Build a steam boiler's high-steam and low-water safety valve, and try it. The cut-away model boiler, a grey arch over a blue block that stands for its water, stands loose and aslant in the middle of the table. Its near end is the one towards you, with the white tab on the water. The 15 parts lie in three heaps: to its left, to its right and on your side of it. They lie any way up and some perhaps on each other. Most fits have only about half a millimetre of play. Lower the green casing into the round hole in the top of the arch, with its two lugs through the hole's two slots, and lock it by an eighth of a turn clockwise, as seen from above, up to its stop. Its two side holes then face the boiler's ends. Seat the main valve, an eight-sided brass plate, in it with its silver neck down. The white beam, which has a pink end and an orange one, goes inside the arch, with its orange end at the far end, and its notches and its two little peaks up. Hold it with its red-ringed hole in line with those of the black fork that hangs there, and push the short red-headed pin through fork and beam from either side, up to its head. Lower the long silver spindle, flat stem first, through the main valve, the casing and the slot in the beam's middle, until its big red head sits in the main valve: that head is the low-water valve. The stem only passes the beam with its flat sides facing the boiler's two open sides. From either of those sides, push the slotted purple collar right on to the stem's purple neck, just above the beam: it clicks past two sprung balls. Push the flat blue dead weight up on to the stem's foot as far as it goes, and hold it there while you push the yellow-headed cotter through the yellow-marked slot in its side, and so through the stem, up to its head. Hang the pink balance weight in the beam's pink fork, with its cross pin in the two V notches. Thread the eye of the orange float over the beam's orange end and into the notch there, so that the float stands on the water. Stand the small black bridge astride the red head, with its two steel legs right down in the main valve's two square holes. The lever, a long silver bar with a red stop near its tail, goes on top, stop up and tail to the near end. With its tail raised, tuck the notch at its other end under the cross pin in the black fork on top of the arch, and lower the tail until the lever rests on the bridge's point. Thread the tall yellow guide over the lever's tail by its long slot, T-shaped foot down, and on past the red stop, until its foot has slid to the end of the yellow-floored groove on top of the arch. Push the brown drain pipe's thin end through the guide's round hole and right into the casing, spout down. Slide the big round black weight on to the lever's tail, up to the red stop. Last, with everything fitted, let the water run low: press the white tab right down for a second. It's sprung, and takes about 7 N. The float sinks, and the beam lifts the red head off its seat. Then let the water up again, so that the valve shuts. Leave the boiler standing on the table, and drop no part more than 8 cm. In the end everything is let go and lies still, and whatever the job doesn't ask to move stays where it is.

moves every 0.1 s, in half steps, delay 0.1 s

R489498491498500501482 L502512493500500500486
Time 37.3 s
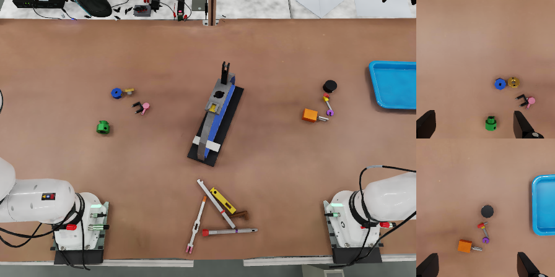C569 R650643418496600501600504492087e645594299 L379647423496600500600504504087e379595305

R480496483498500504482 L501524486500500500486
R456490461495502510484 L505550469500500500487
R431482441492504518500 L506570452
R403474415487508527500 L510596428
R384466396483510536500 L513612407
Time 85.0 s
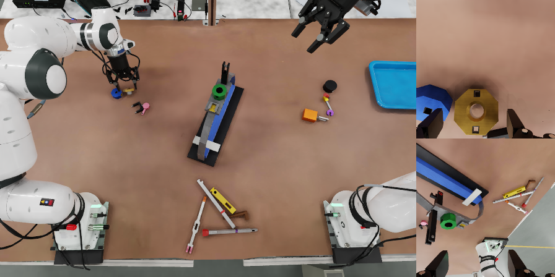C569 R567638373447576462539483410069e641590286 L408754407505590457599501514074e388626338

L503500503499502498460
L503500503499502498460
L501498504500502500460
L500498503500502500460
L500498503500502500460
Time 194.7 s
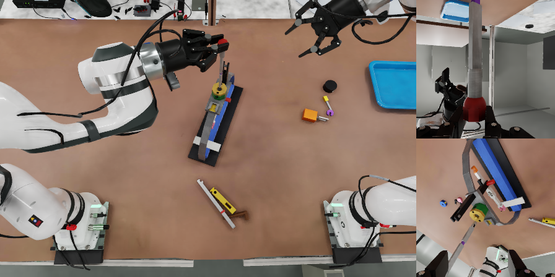C569 R562640375433574490554539425070e644589266 L515631369590513541459500591026e384587265

L505502506
hold
hold
L497498497
L496500495
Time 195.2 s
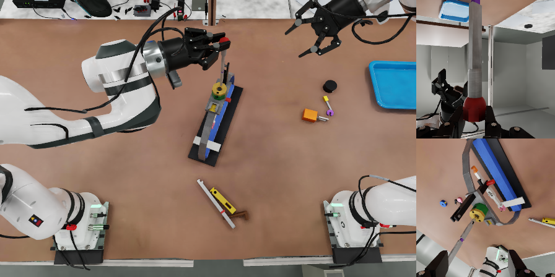C569 R562640375433574490554539425070e644589266 L516632371590513541458500591026e385587266

L496500495
L495500497
L495500497
L495500497
L495500497
L496498498
L497498497
L497498497
L497498497
L497498497
L499498496
L499500496
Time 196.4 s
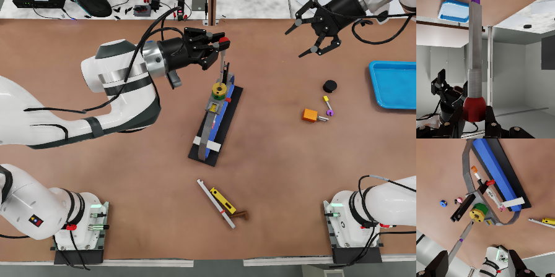C569 R562640375433574490554539425070e644589266 L516631371590514542458500591026e385587266

L499502496
L500504497
L500504497
L500510497
L499516498
L499516498
L500518500
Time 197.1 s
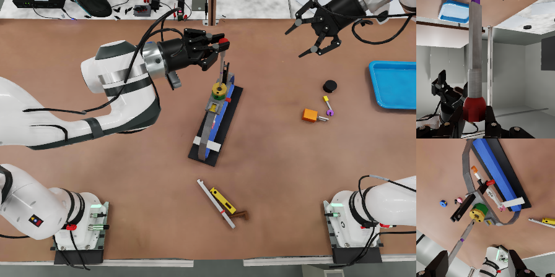C569 R562640375433574490554539425070e644589266 L515632371590514542458500591026e385587266

L502518499
L503516500
L504518502
L505518503
L505516503
